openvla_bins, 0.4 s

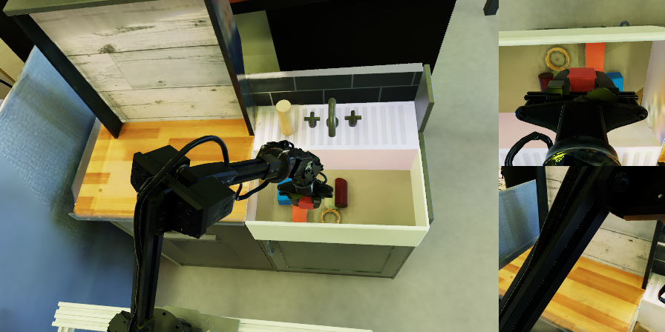R 112 66 737, 21 45 87, -97 -3 25, 29. Camera 700, -19 -46 -87

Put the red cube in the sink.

172 135 133 128 125 124 0
